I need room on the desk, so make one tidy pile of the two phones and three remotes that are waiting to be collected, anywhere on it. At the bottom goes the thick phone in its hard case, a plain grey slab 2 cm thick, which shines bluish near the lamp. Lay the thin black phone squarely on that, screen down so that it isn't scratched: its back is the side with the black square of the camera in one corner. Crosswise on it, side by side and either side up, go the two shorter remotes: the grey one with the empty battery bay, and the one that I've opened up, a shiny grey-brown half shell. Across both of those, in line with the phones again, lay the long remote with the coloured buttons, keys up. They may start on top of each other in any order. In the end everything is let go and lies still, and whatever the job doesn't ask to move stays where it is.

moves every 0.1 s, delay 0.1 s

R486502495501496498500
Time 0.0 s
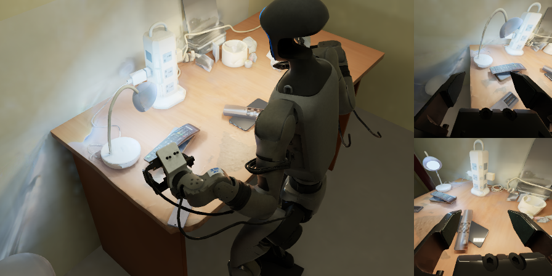C543 R555681533405527517519505598082e600687486 L468685424443529577578490562082e531693397

R471504490502492496500
R451508482504486492500
R439511476505483490500e487499528
R431514469506479488500e480497537
R429516464506478487500
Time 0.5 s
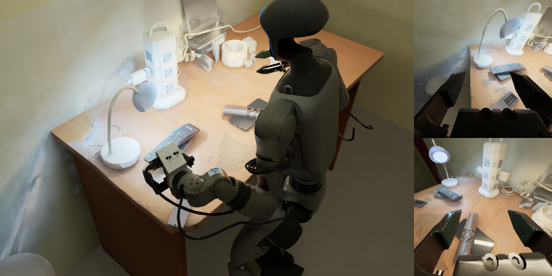C543 R537683528406534502502500600082e596687494 L468685424443529577578490562082e531693397

R429517461506477486500
R432520458505477485500
R437523457506477484500
R439525454506476483500
R443526451507476483500
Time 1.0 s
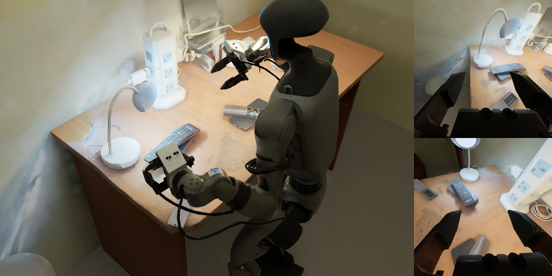C543 R504688511419552472464494593082e575683511 L468685424443529577578490562082e531693397

R445526450508476483500
R452526449508476484500
R456525450508476485500
R467522459507481488500
R474518469507485491500
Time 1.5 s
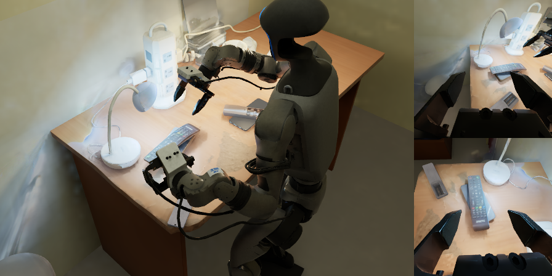C543 R481698489448570452431499573082e547674511 L468685424443529577578490562082e531693397

R483515481505490494500
R486512487504493497500
R491505495503496500500
R493497497502497502500
R494492499502499503500
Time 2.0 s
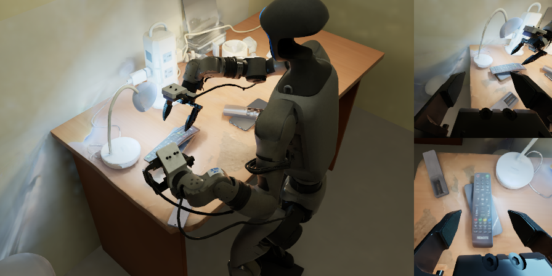C543 R475706481462577449423504564082e536669504 L468685424443529577578490562082e531693397

R494490498501499503500
R494489498501499503500
R494489498501499503500
R496492499
R497495499
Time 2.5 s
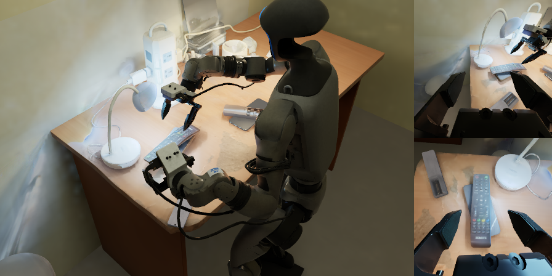C543 R474705481461577450422502563082e536669504 L468685424443529577578490562082e531693397

R498496499
R499498500
hold
hold
R501508497500500500491
R503517494500501500491
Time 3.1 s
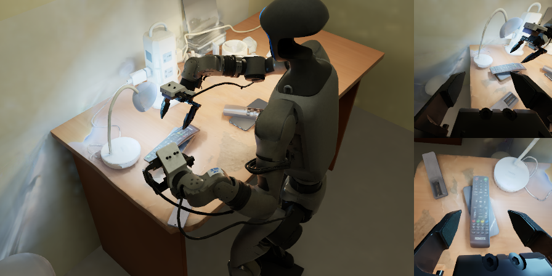C543 R474704481460577450422501563080e536669503 L468685424443529577578490562082e531693397

R504527493500501500495
R503533495
R502530496
R501528500
R501522501
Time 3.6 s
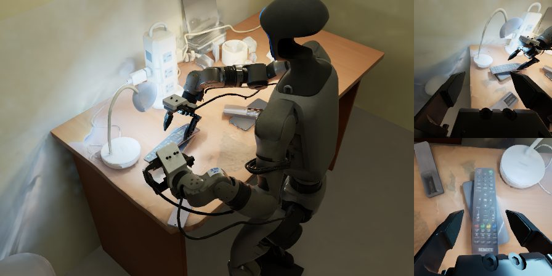C543 R475714478460576449423502564074e537673501 L468685424443529577578490561082e531693397

R501519500
R502515501
R503513499
R503509500501501500461
R502507499501500500461
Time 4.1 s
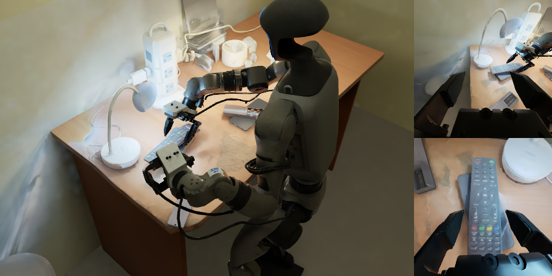C543 R475719479459576450423501564074e537674499 L468685424443529577578490561082e531693397

R502504499500500500475
R502503499500500499483
R502503499500500499483
R502503500500500499483
R504496503501501499490
R506489507501502499490
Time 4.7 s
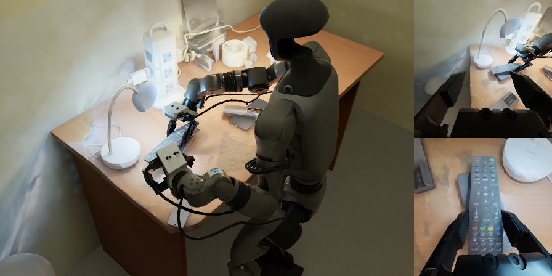C543 R475720479459577450423501564052e538675500 L468685424443529577578490561082e531693397

R516485522500506500490
R523484534499510501490
R531484543498513502490
R532483547498515502490
R534485550498515502490
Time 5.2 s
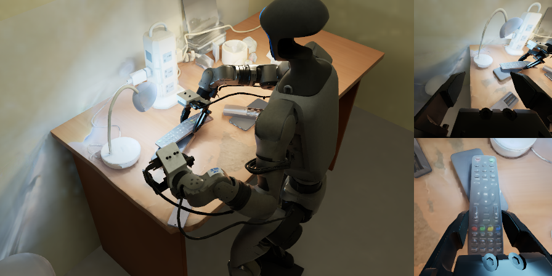C543 R486718493454579459434501575052e550679509 L468685424443529577578490561082e531693397

R533485552498515503490
R534488556499516503490
R533489555499516504490
R533489557499517504490
R533490558500517504490
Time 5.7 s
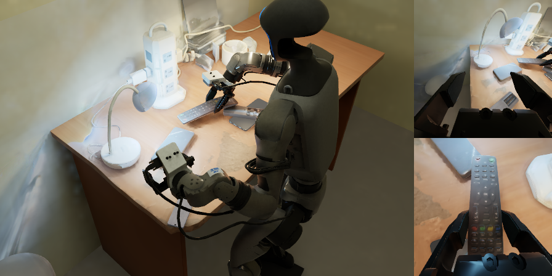C543 R505716517446579471455502589052e570679516 L468685424443529577578490561082e531693397

R534492559500517503490
R535493562500517503490
R536495563500518503490
R537497563500518503490
R537499561500518502490
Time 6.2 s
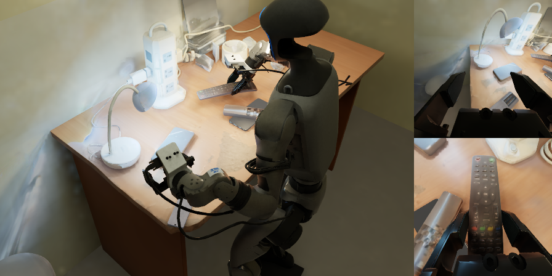C543 R520715539440578485477501597052e582676517 L468685424443529577578490561082e531693397

R538501559501517502490
R532503548501514501490
R526504540501511501490
R517507526501507500490
R513510517501504500490
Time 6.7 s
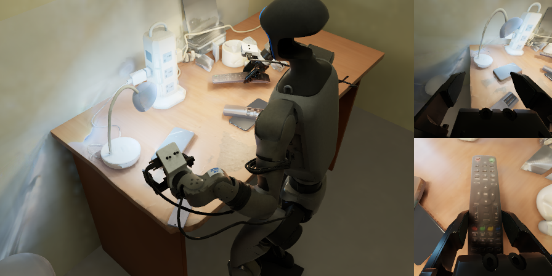C543 R535718560436577499500502600052e582673519 L468685424443529577578490561082e531693397

R509506509
R506503504
R504500502
R503499502
R503499502
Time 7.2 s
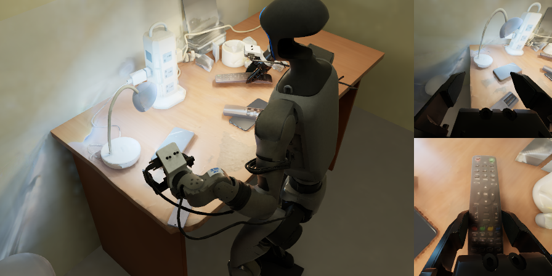C543 R537720563436577501503501600052e580672520 L468685424443529577578490561082e531693397

R503499502
R503498502
R502498502
R502499501
R502499501
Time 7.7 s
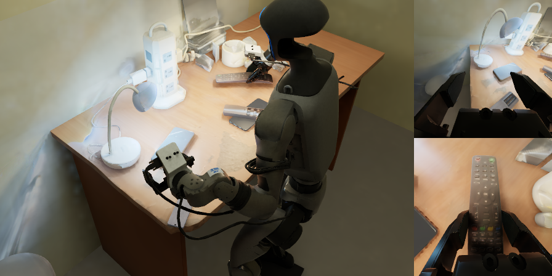C543 R538720563436577501502501600052e580672520 L468685424443529577578490561082e531693397

R501499501
hold
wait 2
R499501501
R499503500
R499506500
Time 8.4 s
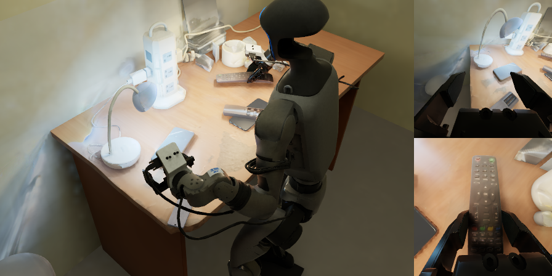C543 R538720564436577501503500600052e580672520 L468685424443529577578490561082e531693397

R500508499
R500509498
R501509498
R500509498
R499509498
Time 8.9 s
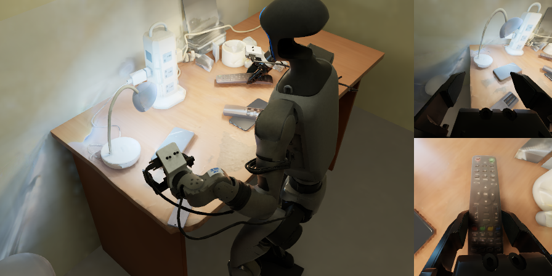C543 R538722564436576501503501600052e578672520 L468685424443529577578490561082e531693397

R500510497
R500510498
R500508498
R500508498
R501509497
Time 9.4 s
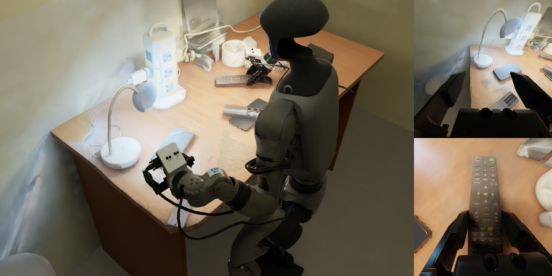C543 R538724564435576501503501600052e576672521 L468685424443529577578490561082e531693397

R500510497
R501509497
R501510496
R502511495
R502511495
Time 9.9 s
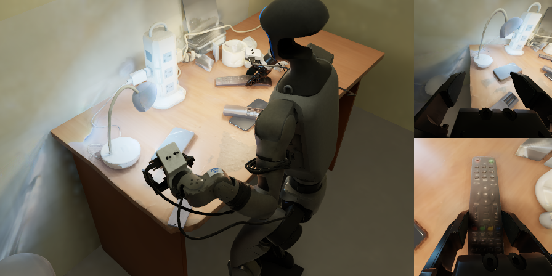C543 R537724565434575502503499600052e574672521 L468685424443529577578490561082e531693397

R500500500500500500490
R500500500
hold
hold
hold
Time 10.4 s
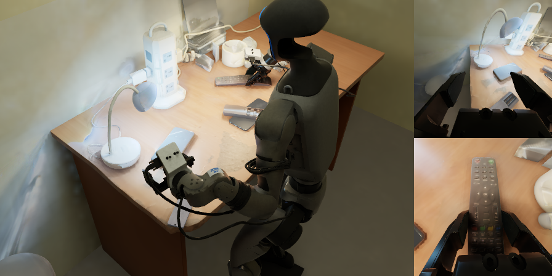C543 R537724565434575503503499600052e573671521 L468685424443529577578490561082e531693397

R500502499500500500516
R500502499500500500516
R500501499500500500512
hold
hold
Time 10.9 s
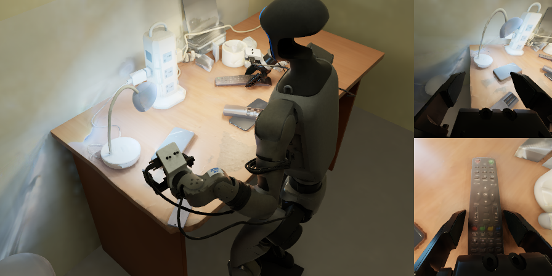C543 R537724565434575503503499600066e573671521 L468685424443529577578490561082e531693397

hold
hold
hold
hold
hold
hold
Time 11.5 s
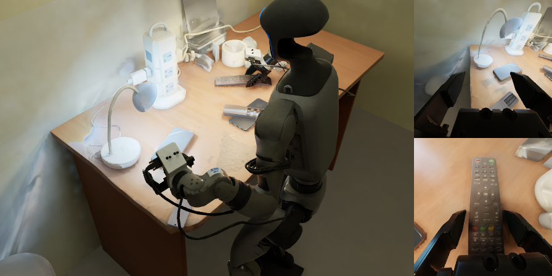C543 R537724565434575503503499600066e574672521 L468685424443529577578490561082e530693397

R500494500 L500507513496508500500
R500488500 L500515526492516500500
R496473498500500500515 L500526544486528500500
R491459499501501500515 L500533556483535500500
R482459487500502499509 L501540564480540499500
R474462478500504498500 L502545567479542499500
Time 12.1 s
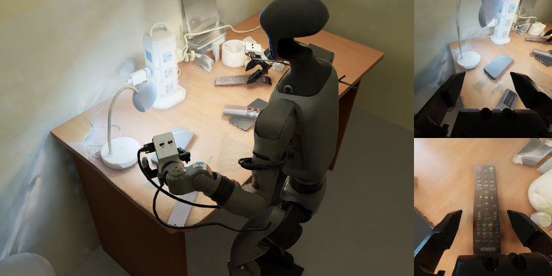C543 R537717563436577503503500600080e581672520 L469693440472541587595499532082e522690397

R474474464500506496500 L503546562479541499500
R478482457500508495500 L504546556479538498500e451479533
R486491446500509494500 L504542541482530498500e462480532
R494495441500509493500 L504537529486523498500
R503498449501508494500 L503528517491514499500
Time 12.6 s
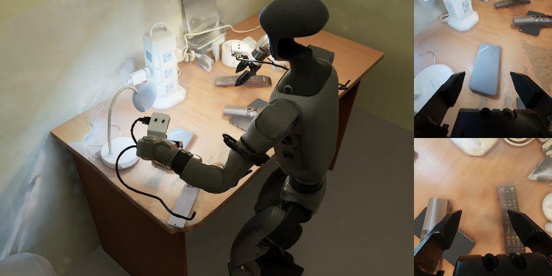C543 R526710544442581505511501599081e583676517 L470709466519563576597500476082e503683409

R509500459501507495500 L502523511494509500500
R509501475501505496500 L499512505497504501500
R506499485501504498500 L497502504
R505499486500503498500 L497497503
R505500481498503499500 L497495504
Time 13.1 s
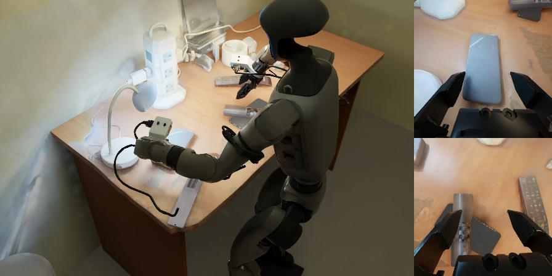C543 R528710530449585511518498598081e583680513 L472718469528568568594496466082e500682416

R507502479498503499500 L497494504e495493498
R507502478498503499500 L497494504e495492498
R508504477498503499500 L498495503
R509505476498502499500 L500497504
R508508481e514499495 L498498501
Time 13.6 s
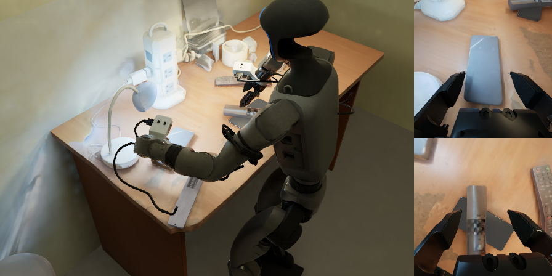C543 R531712520452587511521499598081e586681512 L472717470527568568594497465082e499680416

R505510485499502500500e514497497 L498498500
R501507493
R498503497
hold
hold
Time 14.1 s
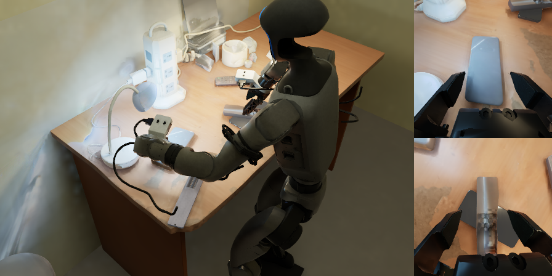C543 R532715514453587510522500598081e589681510 L471717470527568568594498465082e499680415

R500500502
R500500502
R500500502
R500499502
hold
